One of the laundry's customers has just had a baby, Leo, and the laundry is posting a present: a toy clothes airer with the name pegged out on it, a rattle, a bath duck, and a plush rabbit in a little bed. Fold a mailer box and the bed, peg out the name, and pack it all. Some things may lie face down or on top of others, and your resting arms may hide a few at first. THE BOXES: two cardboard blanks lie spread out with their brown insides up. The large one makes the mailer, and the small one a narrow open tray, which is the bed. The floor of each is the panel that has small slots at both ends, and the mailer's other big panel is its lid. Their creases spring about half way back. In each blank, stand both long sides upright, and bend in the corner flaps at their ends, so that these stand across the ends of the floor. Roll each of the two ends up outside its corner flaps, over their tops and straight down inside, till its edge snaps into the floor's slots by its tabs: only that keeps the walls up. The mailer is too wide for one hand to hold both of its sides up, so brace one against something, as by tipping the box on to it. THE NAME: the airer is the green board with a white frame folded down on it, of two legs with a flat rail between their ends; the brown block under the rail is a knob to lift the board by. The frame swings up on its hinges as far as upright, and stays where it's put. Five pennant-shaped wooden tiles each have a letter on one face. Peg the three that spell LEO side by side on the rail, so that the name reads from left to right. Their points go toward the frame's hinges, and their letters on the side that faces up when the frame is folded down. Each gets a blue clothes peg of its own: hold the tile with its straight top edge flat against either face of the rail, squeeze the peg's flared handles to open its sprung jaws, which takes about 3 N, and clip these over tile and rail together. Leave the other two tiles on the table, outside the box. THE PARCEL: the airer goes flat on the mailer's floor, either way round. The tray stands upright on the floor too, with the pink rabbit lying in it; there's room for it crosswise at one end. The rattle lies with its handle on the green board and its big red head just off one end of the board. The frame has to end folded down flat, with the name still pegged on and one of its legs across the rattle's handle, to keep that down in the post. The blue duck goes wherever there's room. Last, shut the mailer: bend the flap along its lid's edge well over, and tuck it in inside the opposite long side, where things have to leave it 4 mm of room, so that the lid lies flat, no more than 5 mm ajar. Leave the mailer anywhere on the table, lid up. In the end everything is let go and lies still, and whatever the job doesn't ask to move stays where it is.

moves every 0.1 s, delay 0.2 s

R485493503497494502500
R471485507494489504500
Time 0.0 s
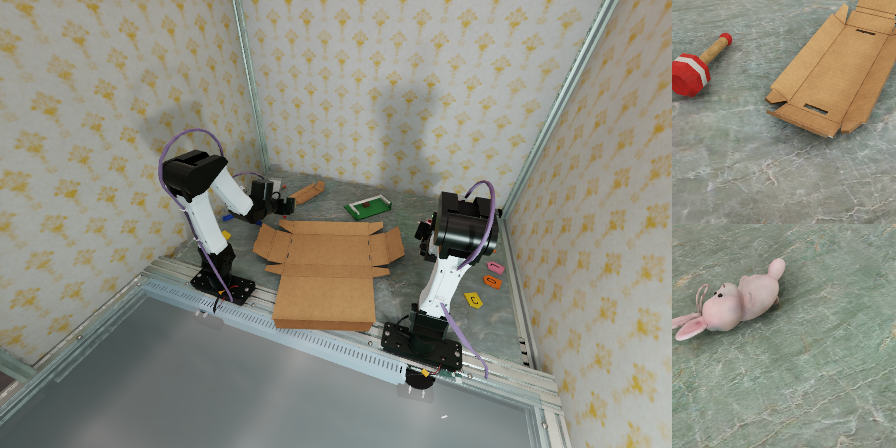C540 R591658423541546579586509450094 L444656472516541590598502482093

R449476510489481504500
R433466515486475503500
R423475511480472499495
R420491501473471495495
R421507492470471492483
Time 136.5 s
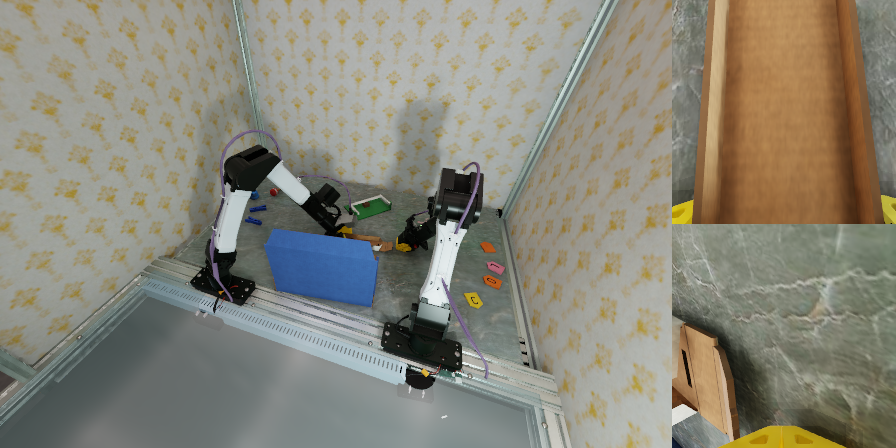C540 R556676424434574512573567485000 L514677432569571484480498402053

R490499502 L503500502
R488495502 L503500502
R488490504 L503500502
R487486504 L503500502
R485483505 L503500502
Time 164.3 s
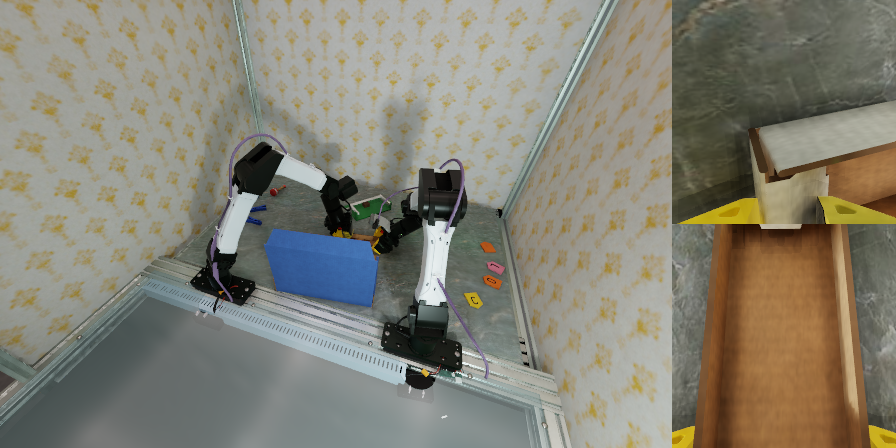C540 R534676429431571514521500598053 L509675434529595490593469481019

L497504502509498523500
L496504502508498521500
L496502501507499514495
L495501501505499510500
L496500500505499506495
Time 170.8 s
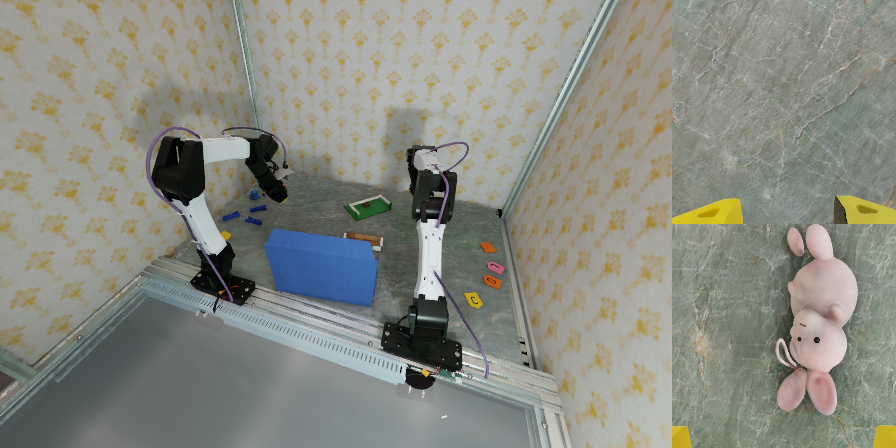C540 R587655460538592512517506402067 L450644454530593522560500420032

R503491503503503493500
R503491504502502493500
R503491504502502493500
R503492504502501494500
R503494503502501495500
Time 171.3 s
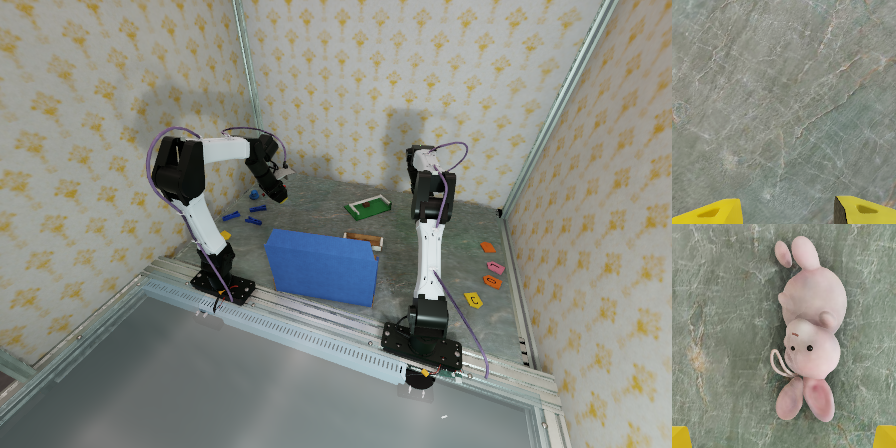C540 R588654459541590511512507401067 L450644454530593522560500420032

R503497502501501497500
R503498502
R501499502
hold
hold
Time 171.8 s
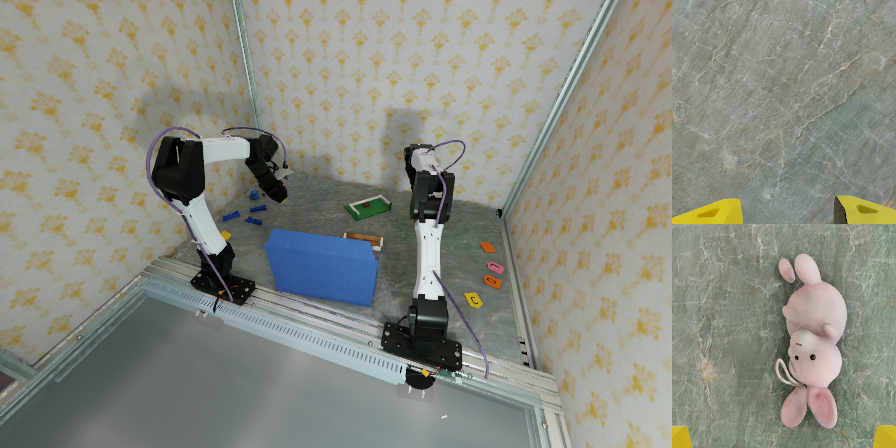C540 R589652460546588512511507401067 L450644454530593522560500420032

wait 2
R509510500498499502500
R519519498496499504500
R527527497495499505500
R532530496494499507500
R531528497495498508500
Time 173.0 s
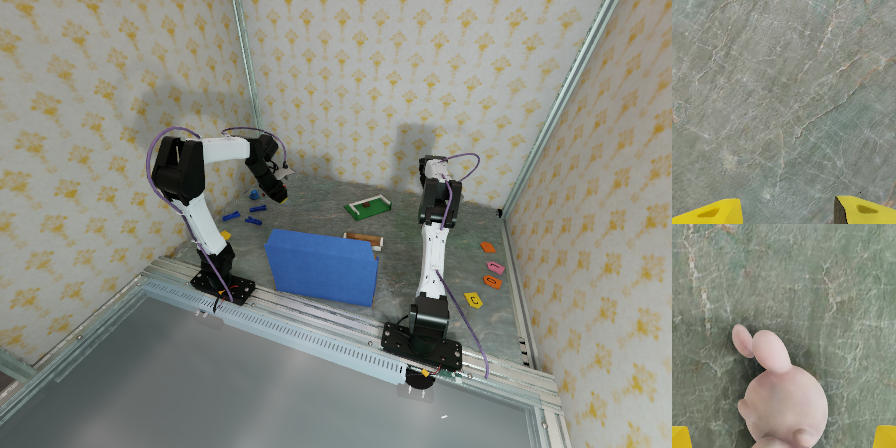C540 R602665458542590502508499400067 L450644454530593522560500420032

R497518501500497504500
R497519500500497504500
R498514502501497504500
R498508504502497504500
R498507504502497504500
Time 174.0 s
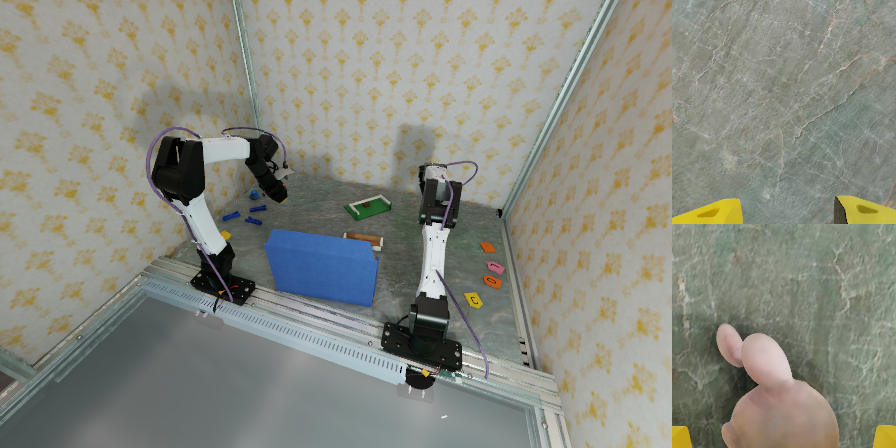C540 R603673457541591501510497401067 L450644454530593522560500420032

R498504501501498504500
R498503500501498504500
R498503499500498503500
hold
R501495501
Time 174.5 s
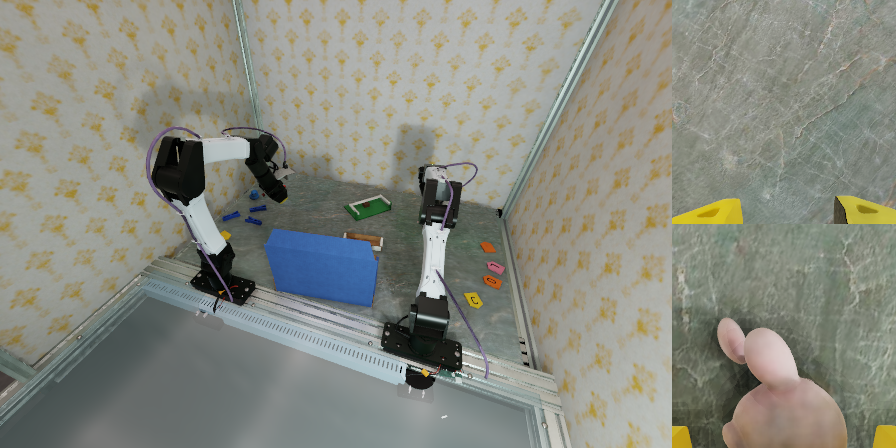C540 R602675457539592502511497401067 L450644454530593522560500420032

R501494501
R501494501
R500494501
R500494501
R500494501
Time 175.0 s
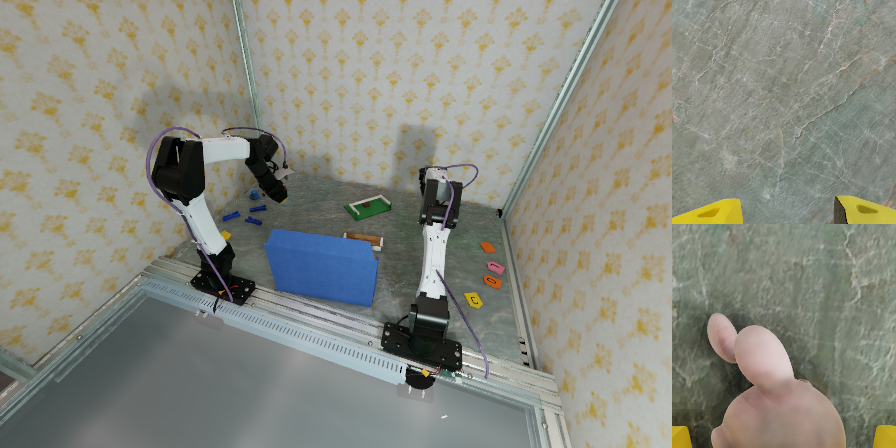C540 R602676457537593501512497401067 L450644454530593522560500420032

R500494501501500500495
R500494501501500500495
R500494502502500500494
R500494502502500500494
R500494502502500500494
R500496501501500500494
R500498500500500500494
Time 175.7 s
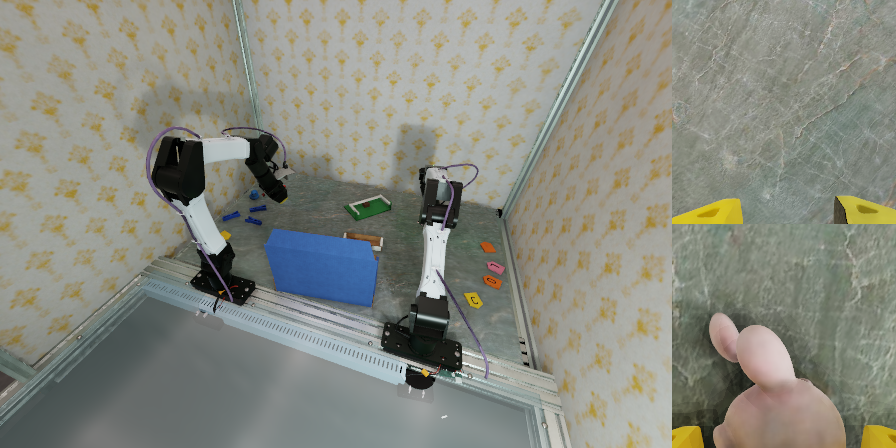C540 R602675457537593502512497401057 L450644454530593522560500420032

R500501499500500500494
R500501499500500500494
R500502499500500500494
R500501501500500500494
R501500501500500500494
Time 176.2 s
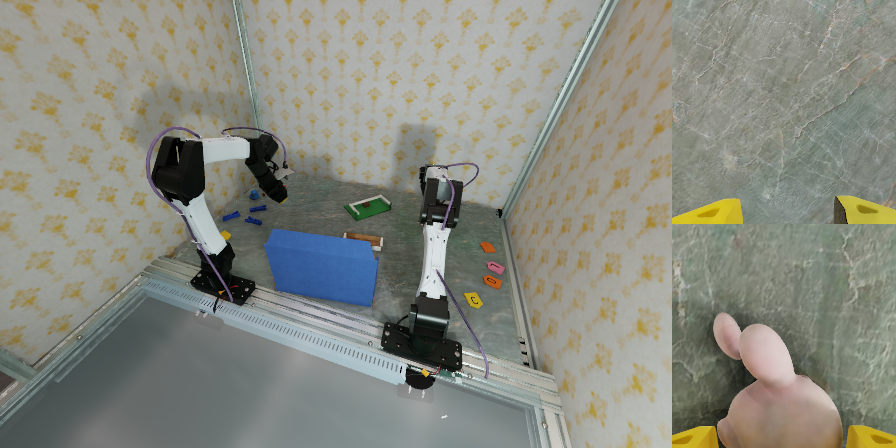C540 R602674457537593503512498401046 L450644454530593522560500420032

R501500500500500500494
R501500501500500500494
R501500501500500500494
R500500501500500500494
R501499501500500500494
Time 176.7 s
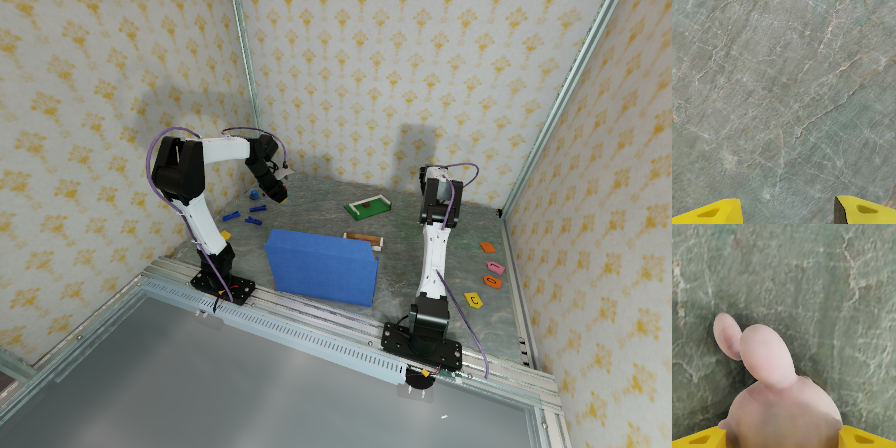C540 R602674457537593503512498401035 L450644454530593522560500420032

R501500502500500500494
R501500501500500500495
R500503499499500500495
R499506497498500500507
R499506497
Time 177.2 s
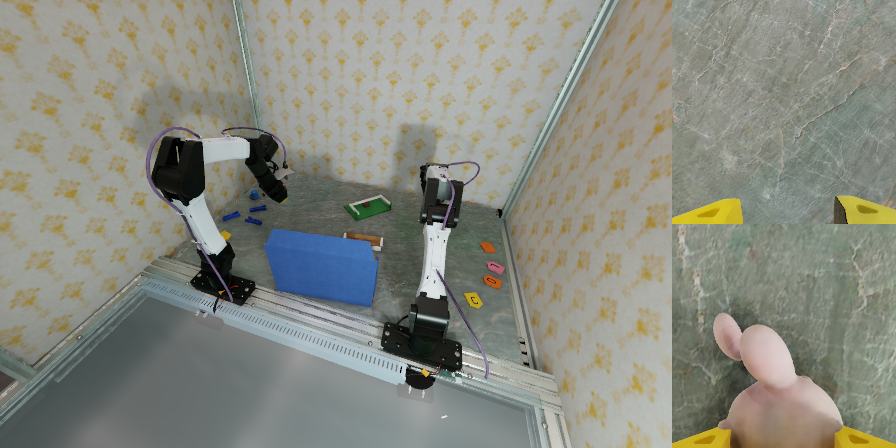C540 R602673459538592505512500401033 L450644454530593522560500420032

R499506497
R499506497
R499506497
R499505497
R499505497
R499505497
R499505497
R499504498
R499503499
R499502499
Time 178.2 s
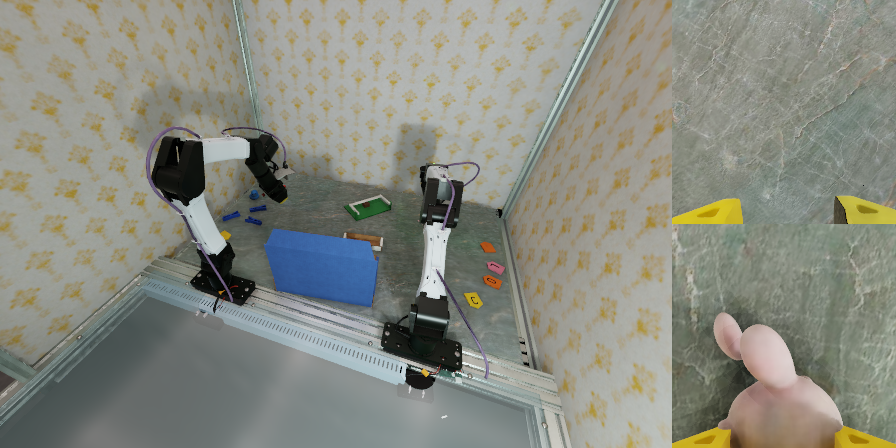C540 R602673458538593504512499401033 L450644454530593522560500420032

R500502499
R501502499
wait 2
R498487500499497500500
R496473499498495501500
R487467498495482504500
R479466498492471506500
R470473494489462508500
R463469495490456510500
R459464496493453511500
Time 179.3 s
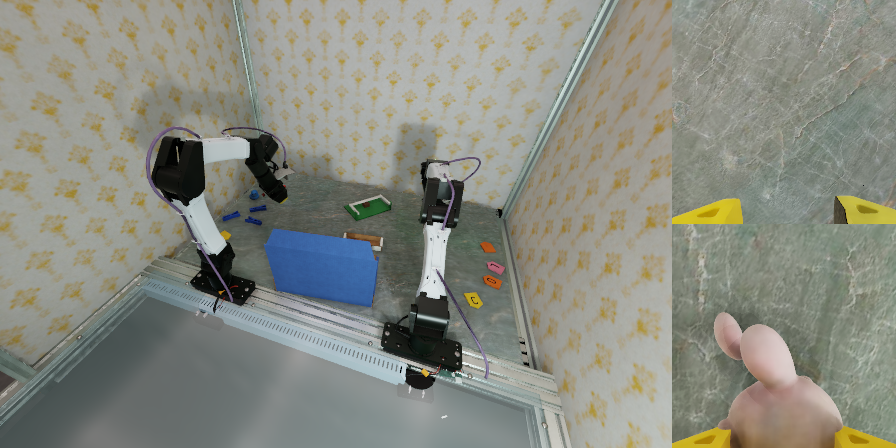C540 R601670457535594502527492404033 L450644454530593522560500420032

R458460497495451511500
R460461497496451511500
R460464496497451511500
R460469494498450511500
R459471492498450511500
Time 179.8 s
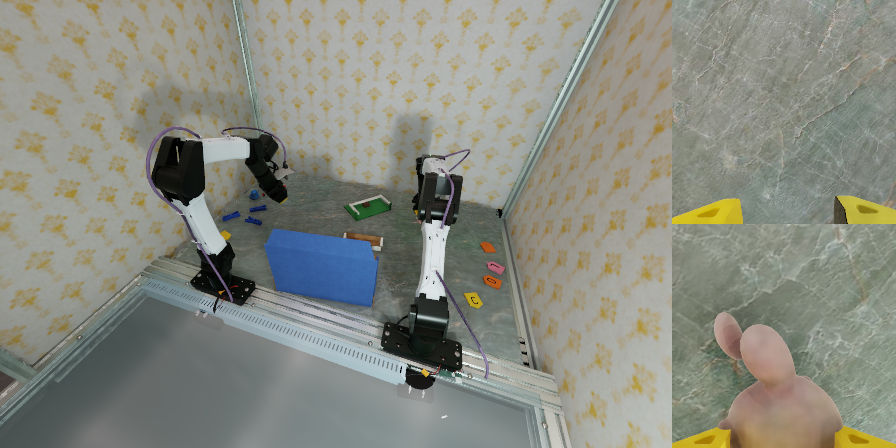C540 R589665454522597504573486434033 L450644454530593522560500420032

R458470493501449511500
R458470495503449511500
R458472495504449511500
R459472498507450511500
R459475498508450512500
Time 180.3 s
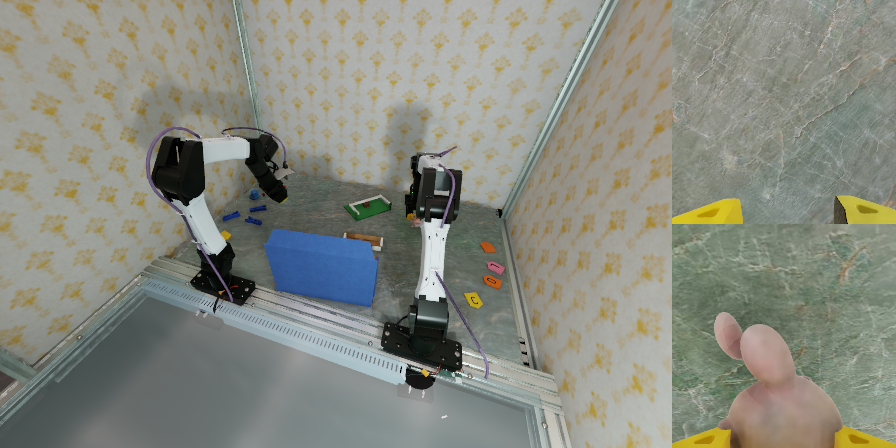C540 R576663449508600503599492486033 L450644454530593522560500420032

R459476498510450513500
R459477499512450513500
R458478499514449513500
R458479499515450514500
R458479499517450514500
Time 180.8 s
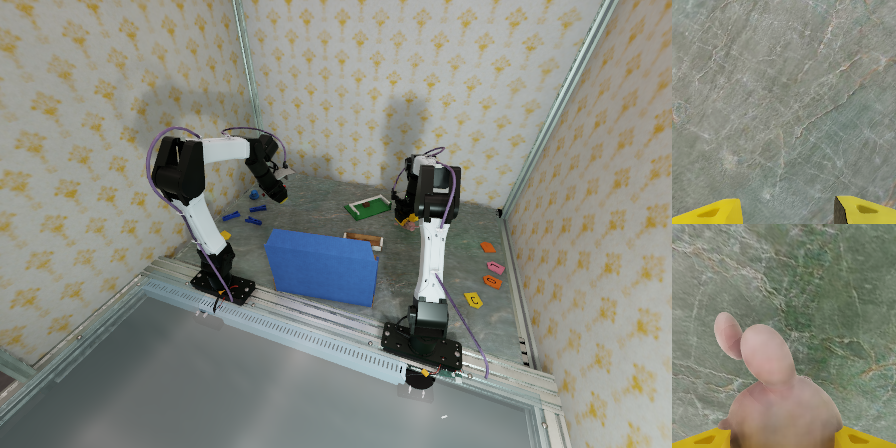C540 R566663444495600501593504537033 L450644454530593522560500420032

R460480499517453514500
R461480499518455514500
R464480501518459514500
R466480500517463514500
R470483502516470512500
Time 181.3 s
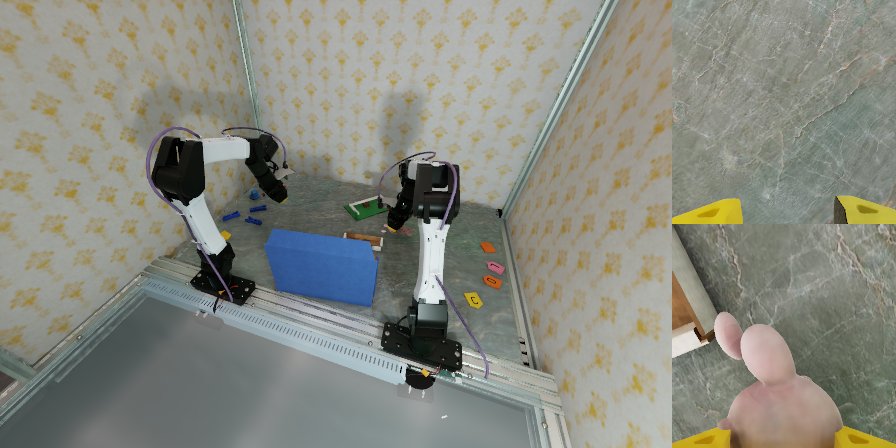C540 R554665437480598500553511584033 L450644454530593522560500420032

R474487503515475511500
R479485506513483510500
R483481509512490509500
R486478510511494508500
R487478509509496507500
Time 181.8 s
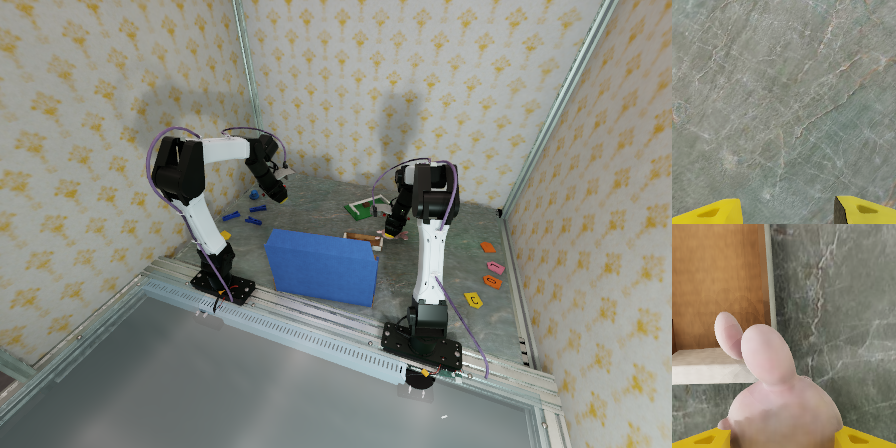C540 R548668435473596499525508597033 L450644454530593522560500420032

R487477507508497507500
R487477508508498507500
R489479507507498506500
R491486505505499504500
R495494503502499502500
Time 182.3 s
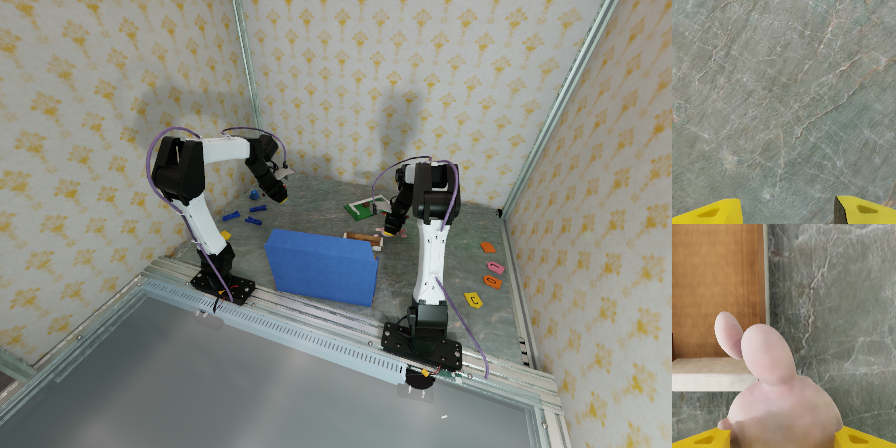C540 R547666436470595502521505598033 L450644454530593522560500420032

R498500502
hold
R501502501
R501502501
R501502501
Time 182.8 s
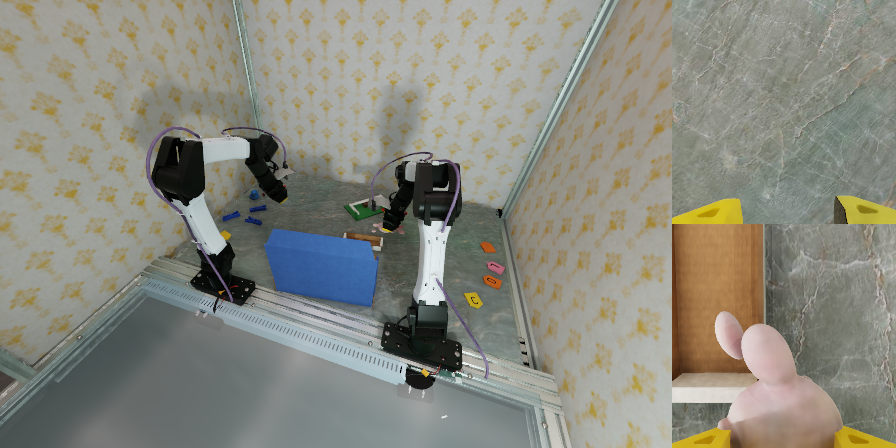C540 R545662437466594506520501598033 L450644454530593522560500420032

R501502501
R501502501
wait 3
R490503499500500500500
R479506497500500501500
R469508495500500502500
R465510492
R466509490499503503500
R468506492501504503500
R479502494501505503500
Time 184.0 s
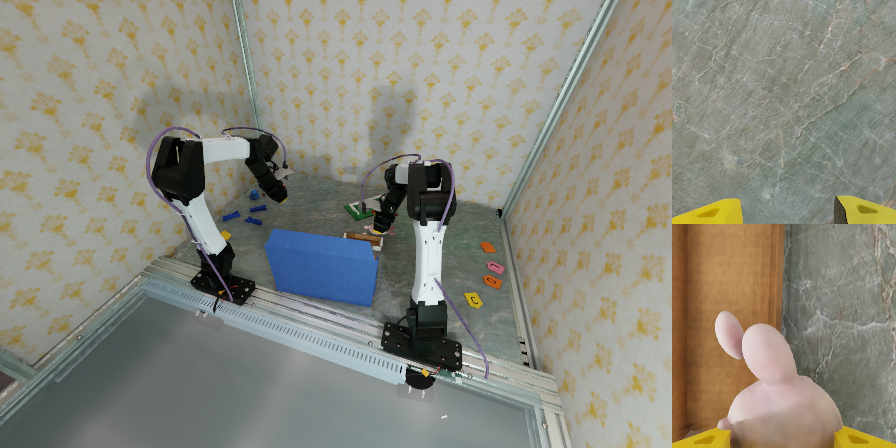C540 R536664437466594505516500599033 L450644454530593522560500420032

R481498496502505503500
R483495498503504503500
R482496496502504503500
R484496495501503503500
R488498495501503503500
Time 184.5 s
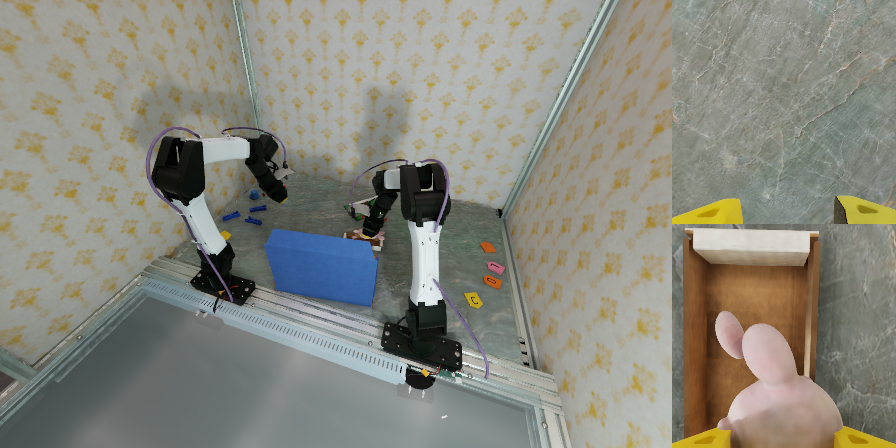C540 R526668435465593505517501599033 L450644454530593522560500420032

R493500495501503503500
R494502495501503502500
R495502495501503502500
R496503496501503502500
R498504496501503502500
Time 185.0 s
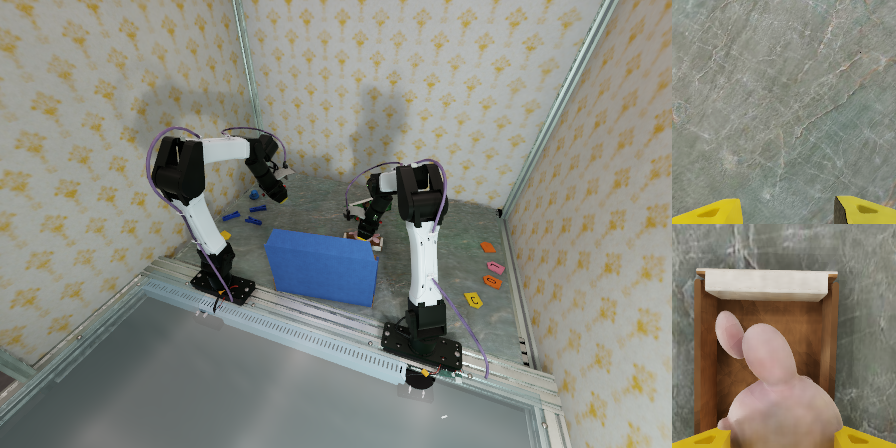C540 R522669434464593506517501599033 L450644454530593522560500420032

R499503497500502502500
R499500497
R500500496
R500500496
R500500496
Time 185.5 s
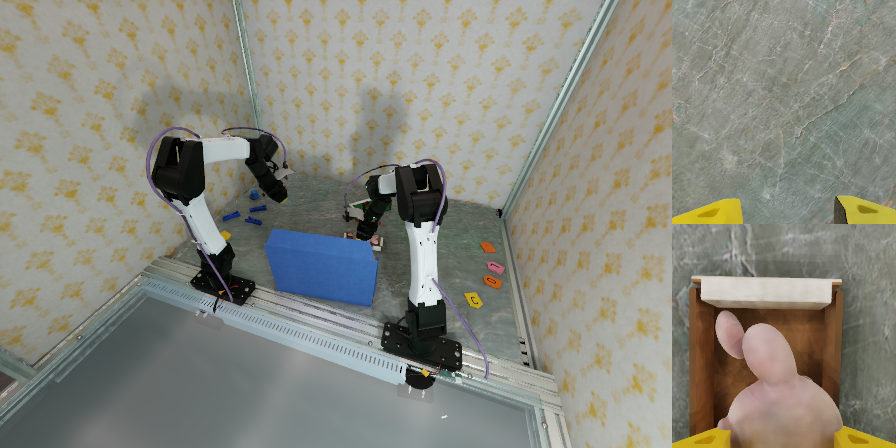C540 R521671434464593507517500598033 L450644454530593522560500420032

R500500496
R500500496
R501500496
R501500496
R501499497
R501499498
R501499498
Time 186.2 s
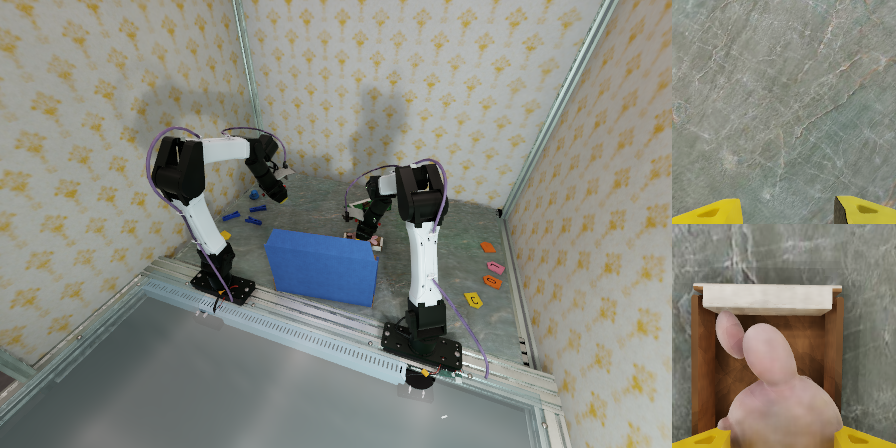C540 R521671434462592508518499598033 L450644454530593522560500420032

hold
hold
hold
hold
hold
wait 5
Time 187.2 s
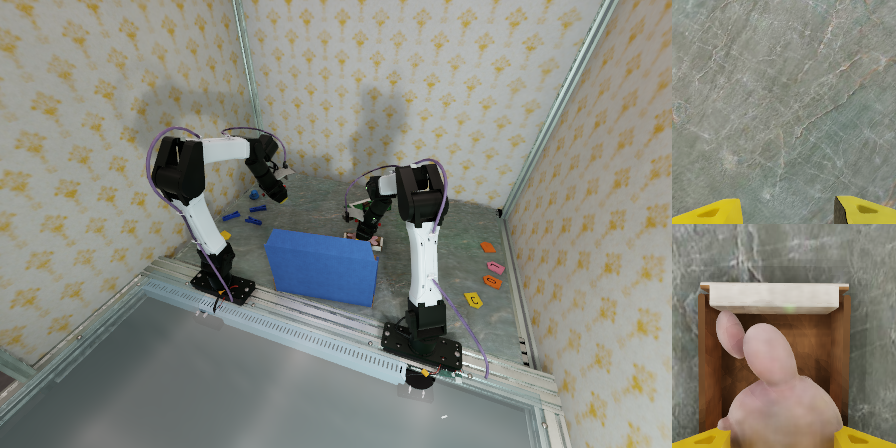C540 R521671433462592507519500598033 L450644454530593522560500420032

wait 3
R500498501
R500497501
R500497501
R500497502
R500497502
R500497503501500500540
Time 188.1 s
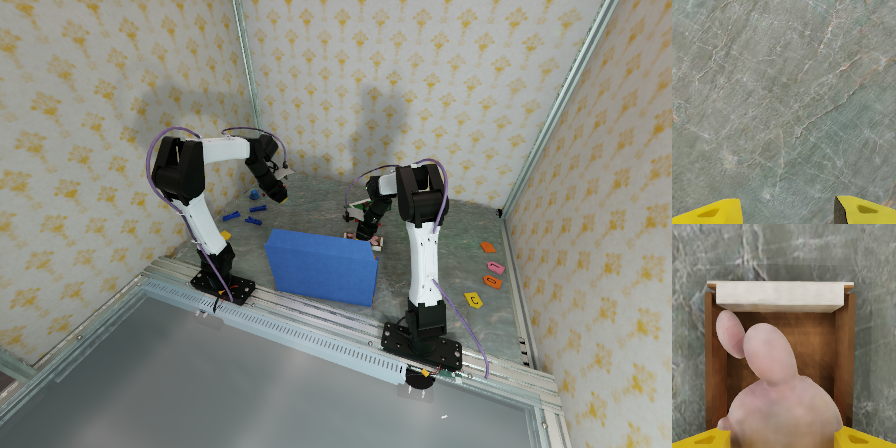C540 R521671433462592507519501598033 L450644454530593522560500420032

R500497503501500500540
R500498503501500500523
R500498503
R500498503
R500498503
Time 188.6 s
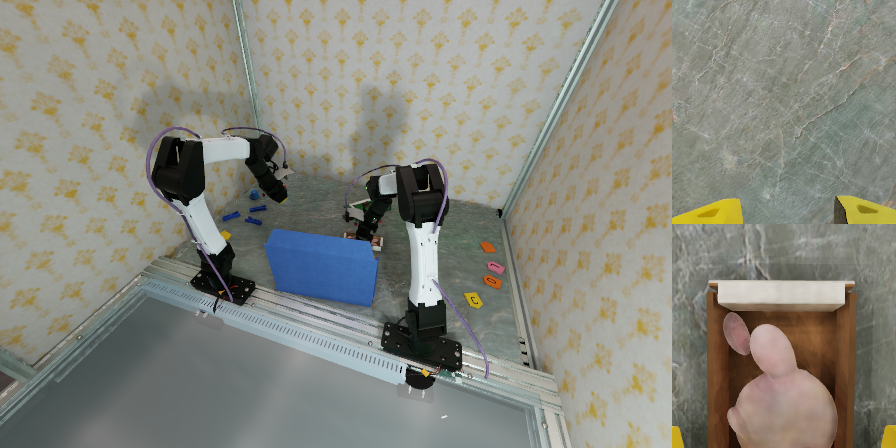C540 R521671432462592506519501598073 L450644454530593522560500420032

R500498503
R500498503
R500498502
hold
hold
hold
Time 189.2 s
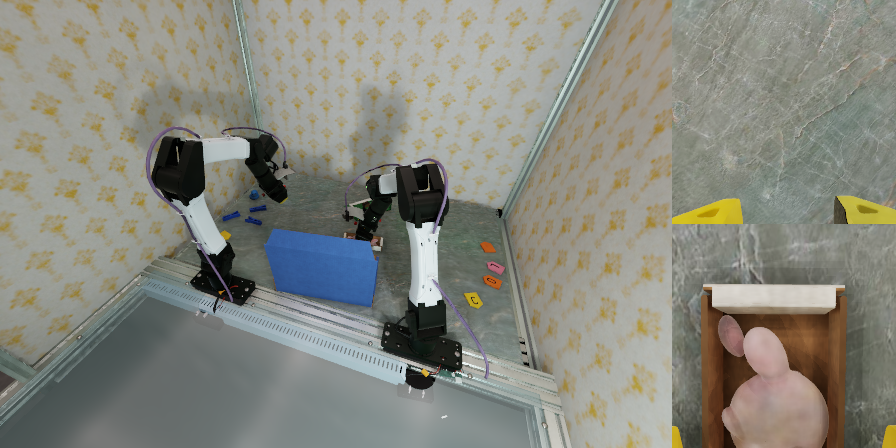C540 R521670433462592507519500598073 L450644454530593522560500420032

R499501499499500493500
R498501499498500487500
R499502499496501481500
R499507496494501478500
R503515493492502476500
R507524489489503474500
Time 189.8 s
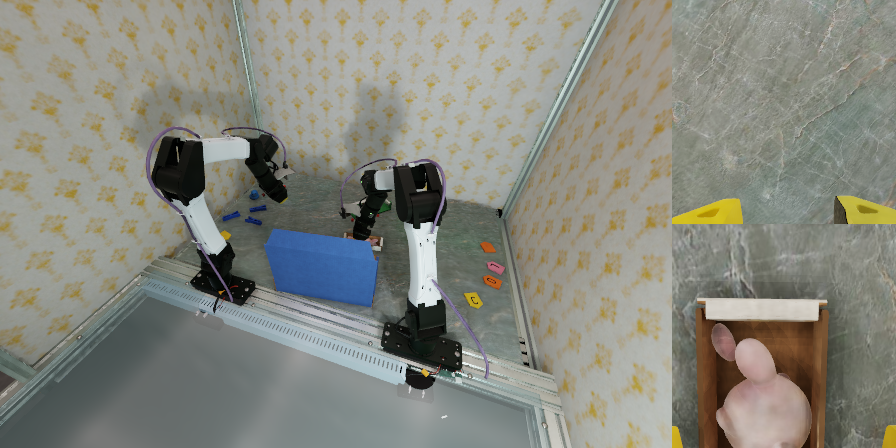C540 R519666435470595509518496598073 L450644454530593522560500420032

R510530487487504473500
R510529487487504472500
R511526488489503479500
R512523489491503485500
R514526489492502489500
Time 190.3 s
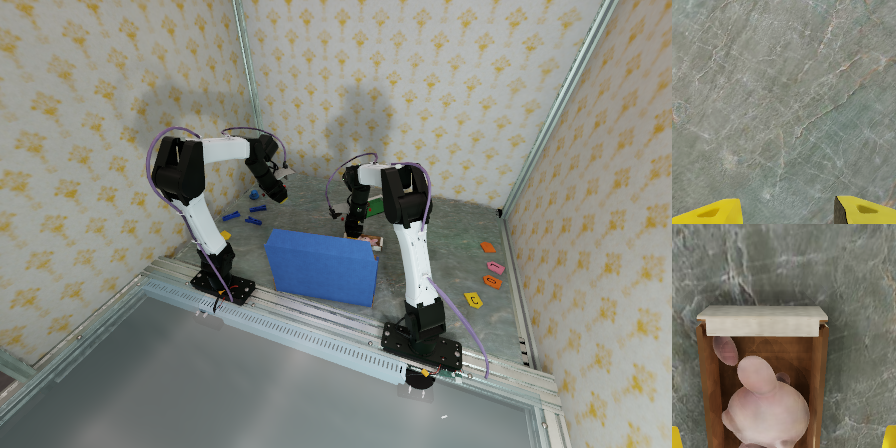C540 R516665435493600505518496598073 L450644454530593522560500420032

R511530492494502491500
R509533494494501493500
R508536494494501494500
R507537494494501494500
R507538494494501494500
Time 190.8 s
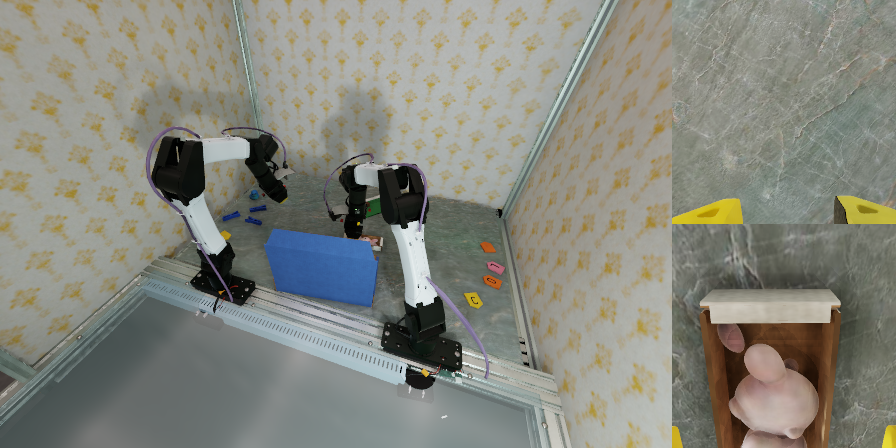C540 R518666434500600503519497598073 L450644454530593522560500420032

R507539495495501494500
R507540495495501494500
R507537495495501495500
R507534495496501495500
R507532495496501495500
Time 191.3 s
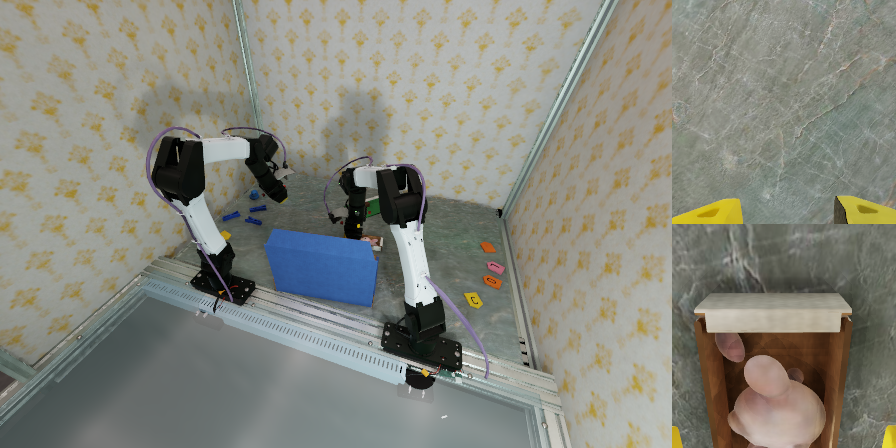C540 R518668434500600502519498598073 L450644454530593522560500420032

R507531494496501495500
R506529495496501495500
R507529495496501495500
R506525496496500495500
R504517497497500497500
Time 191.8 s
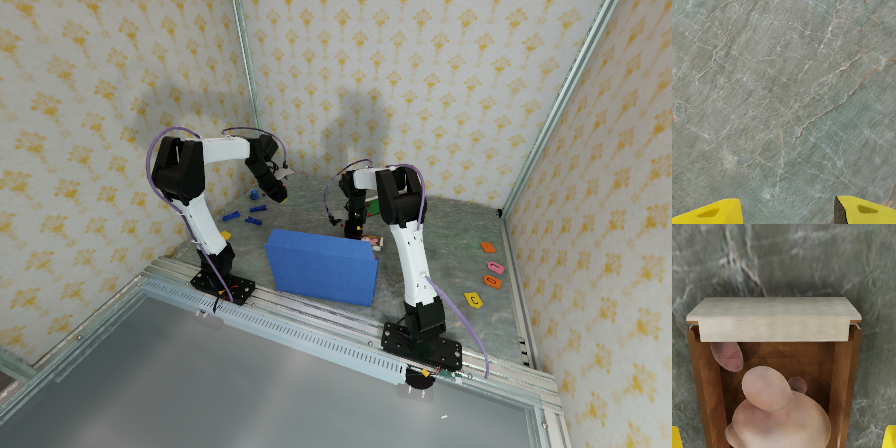C540 R518670433501600501519499598073 L450644454530593522560500420032

R502506500
hold
hold
hold
hold
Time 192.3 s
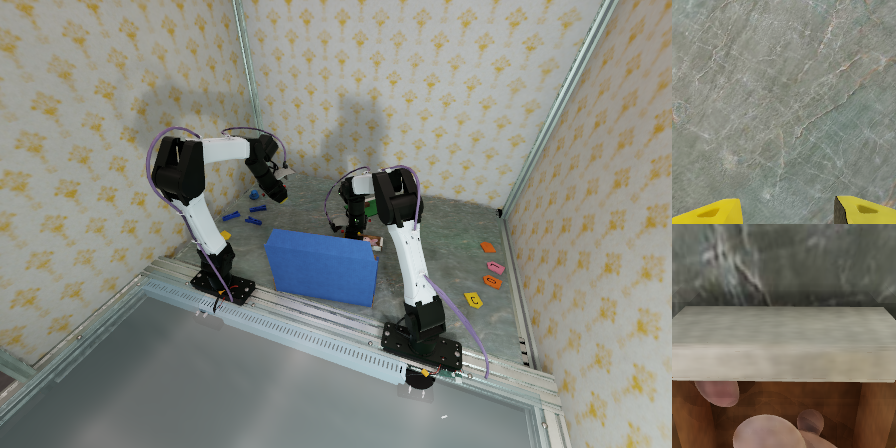C540 R520677432505600498519501598073 L450644454530593522560500420032

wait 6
R499499499500500500495
R499499499500500500495
R500499499500500500492
R500499500500500500492
R500499499500500500492
R500499499500500500492
R500499499500500500492
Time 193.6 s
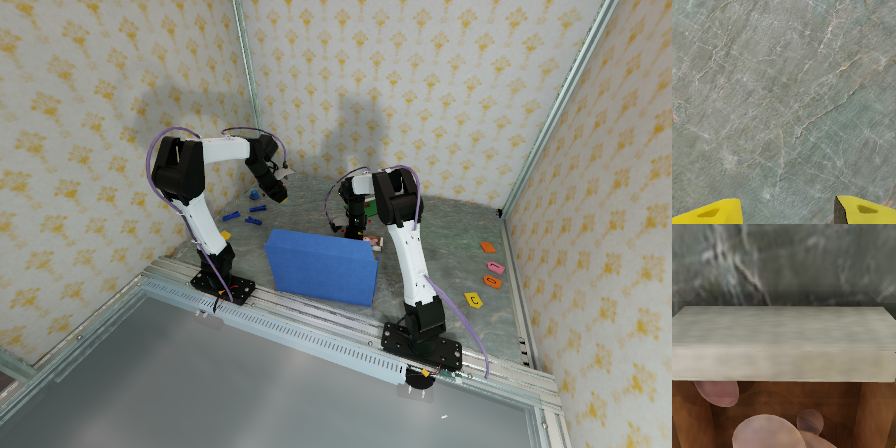C540 R520677432505600498519501598062 L450644454530593522560500420032

R500499499500500500492
R500499500500500500494
R500499499500500500495
R500499499500500500495
R500499499500500500495
